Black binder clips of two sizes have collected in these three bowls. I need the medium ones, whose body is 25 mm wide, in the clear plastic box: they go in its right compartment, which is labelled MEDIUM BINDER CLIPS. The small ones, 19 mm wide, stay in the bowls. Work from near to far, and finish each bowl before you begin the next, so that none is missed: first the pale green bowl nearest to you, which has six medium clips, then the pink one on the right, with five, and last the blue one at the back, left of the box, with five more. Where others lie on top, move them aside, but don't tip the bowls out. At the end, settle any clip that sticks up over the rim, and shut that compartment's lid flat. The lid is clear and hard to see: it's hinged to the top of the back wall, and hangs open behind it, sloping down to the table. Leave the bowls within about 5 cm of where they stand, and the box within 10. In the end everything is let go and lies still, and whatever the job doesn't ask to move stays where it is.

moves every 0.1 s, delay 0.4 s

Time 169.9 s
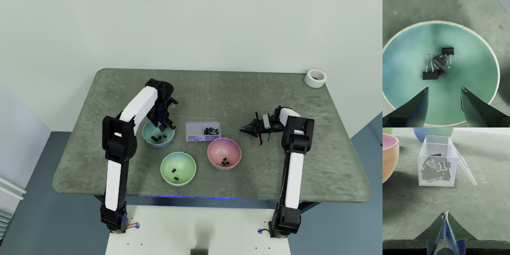C556 R560726399403525503502493600000 L464709388491599496574504433034

L490499496499497502500
L490499496500497503500
L491499496500497502500
L494499498
L497499499
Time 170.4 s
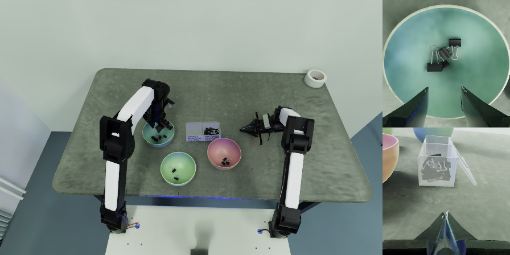C556 R560726399403525503502493600000 L460709387490599494577504437034

hold
hold
L499498499
L499498499
hold
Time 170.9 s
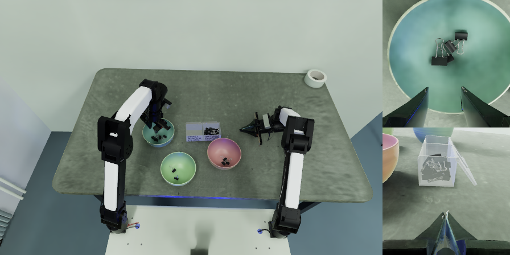C556 R560726399403525503502493600000 L458709386489599493579505439034

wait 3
L499511504495500501500
L498523509491499502500
L497532507490499502505
L496532503491499502505
L497529500496500500500
L497529498
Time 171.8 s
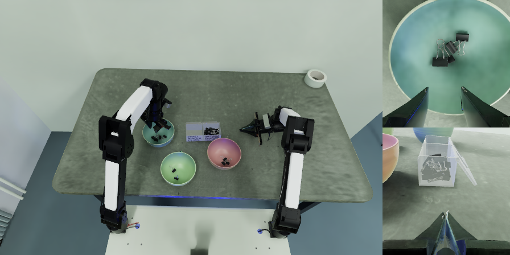C556 R560726399403525503502493600000 L458713388487599489579503439034

L498521499
L500514501
L501506501
L501502501
L500501501500501500462
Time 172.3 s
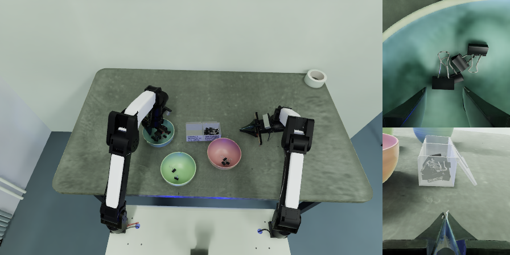C556 R560726399403525503502493600000 L455727387485597481580500440038

L500501501499501500462
L500501501499501500477
L500501500499501500477
L500501500500500500477
L501492501
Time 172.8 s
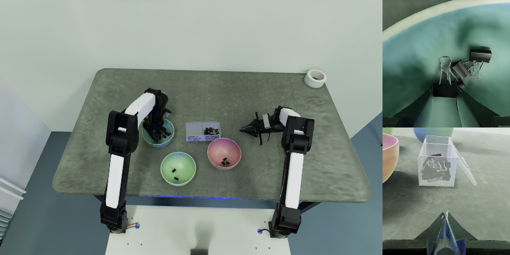C556 R560726399403525503502493600000 L455728388486597482580501440024

L503483502
L504469497502500498490
L504462491504500497490
L507456485507500495490
L508456480507500495490
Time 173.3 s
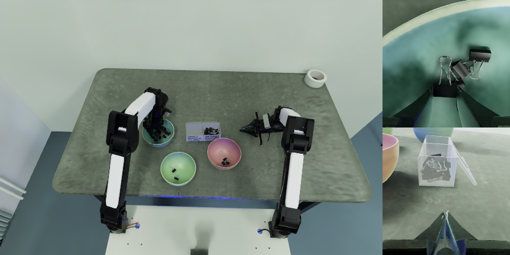C556 R560726399403525503502493600000 L456725389486597482580501440024

L506473486504500496490
L503490494
L501501497
L501501498
L502501499
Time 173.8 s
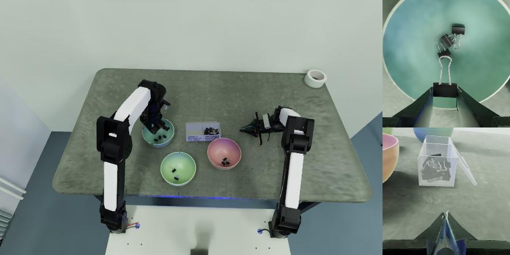C556 R560726399403525503502493600000 L458707383491599492579502439024

hold
hold
hold
hold
hold
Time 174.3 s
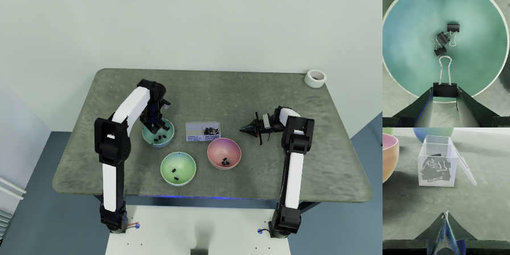C556 R560726399403525503502493600000 L458707383492599491579501439024

L512499503502492499490
L523499505504484499490
L531499507505479498490
L532498508506478498490
L531498509505477497490
L531497509505477497490
L531497509505477497490
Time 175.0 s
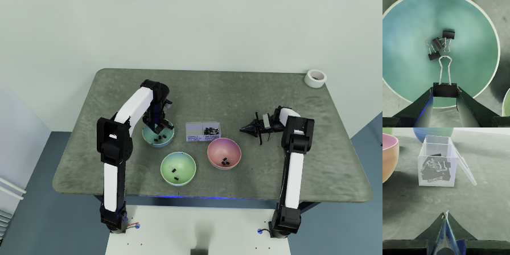C556 R560726399403525503502493600000 L465708383494600493588502452024

L531497509505477497490
L532498510505477497490
L531498510504477497490
L531499509504477496490
L530499508504477496490
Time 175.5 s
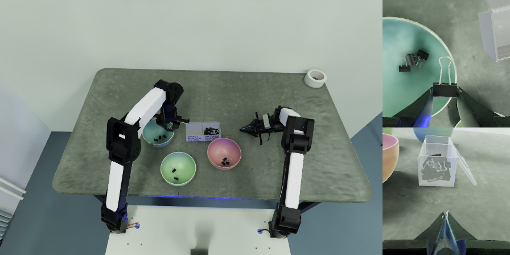C556 R560726399403525503502493600000 L480707386499600498599500485024

L530498509504477496490
L530498510504477496490
L529499510503477496490
L529500509503477496490
L528500508502478495490
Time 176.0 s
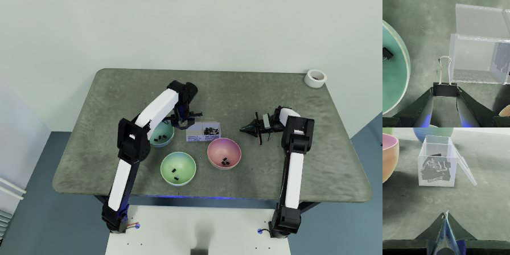C556 R560726399403525503502493600000 L495707389505600504598494520024

L528500508503478495490
L527500508503478494490
L527500508504478493490
L527499510505479492490
L528499511506479491490
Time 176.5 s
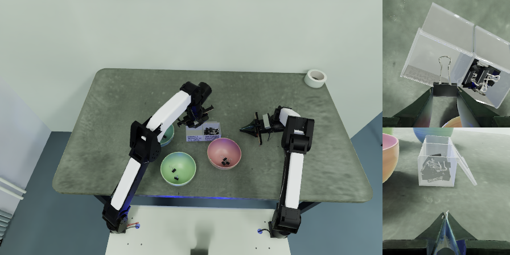C556 R560726399403525503502493600000 L510708393511599510585485551024

L527500512505479491490
L527501511504479491490
L521507510503481492490
L517510509502483494490
L508520508500490499490
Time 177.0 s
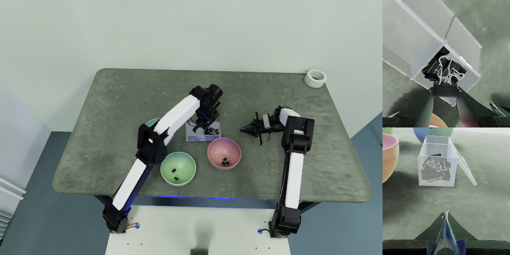C556 R560726399403525503502493600000 L524708395520596519561472574024

L501528506499495503490
L497527504499498504490
L497520504500499504490
L497511504499499504514
L497505504499499504506
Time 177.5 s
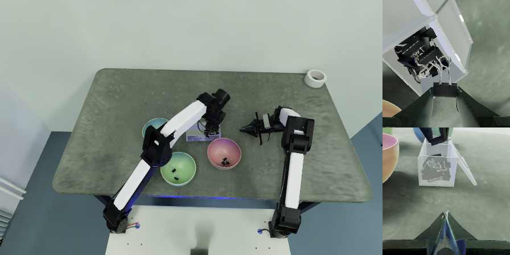C556 R560726399403525503502493600000 L531716396523595522543470585024

L496496502501499502500
L496491502503500500500
L499482503505500498500
L502475504506500497500
L503472502506499496500
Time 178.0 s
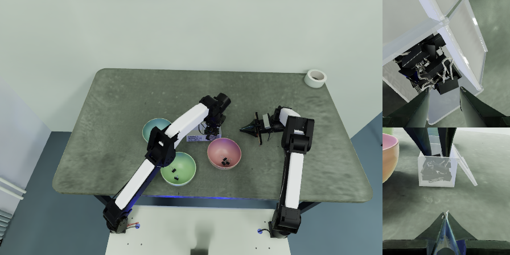C556 R560726399403525503502493600000 L531721396519596519544474586031

L504471500506500496500
L503480501505500498500
L501492502
L499500502
L499500502
